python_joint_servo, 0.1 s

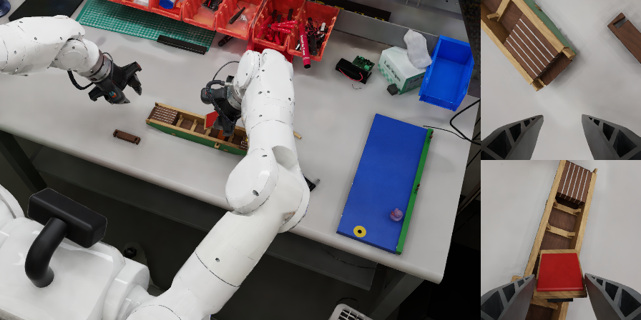R joints 31 -76 -47 -62 66 -7 61, 539 16 110, 4 47 -88, 88 41 26, 42. L joints -62 -67 92 -98 -41 -24 -24, 504 262 87, 33 -17 -93, -75 56 -36, 32. Camera -101 -397 1181, 45 24 -86, 48 -88 0
right.servo_j([0.542, -1.332, -0.822, -1.086, 1.160, -0.127, 1.058])
right.gripper.move(0.042)
left.servo_j([-1.079, -1.168, 1.598, -1.710, -0.720, -0.418, -0.426])
left.gripper.move(0.032)

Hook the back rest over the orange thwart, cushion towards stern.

right.servo_j([0.488, -1.380, -0.818, -0.957, 1.233, -0.019, 1.164])
right.gripper.move(0.000)
